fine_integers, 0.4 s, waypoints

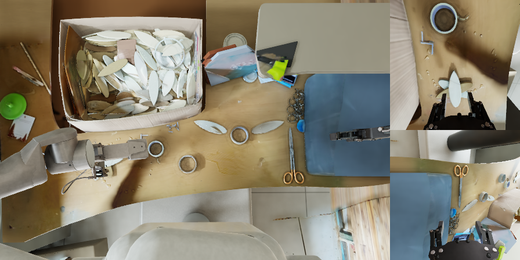R 285 -387 126, 1 58 -81, -4 81 58, 68. L 227 257 51, 0 0 -100, -99 -17 0, 43. Camera 152 1 988, 17 0 -98, 0 -100 0
28457,-38664,12567,-553,29688,9534,6802,22674,25683,5095,23986,-20247,-30,4347

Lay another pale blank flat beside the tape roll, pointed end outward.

28454,-38672,12563,-547,29690,9533,7004,22457,26994,4714,24193,-20023,1,4378
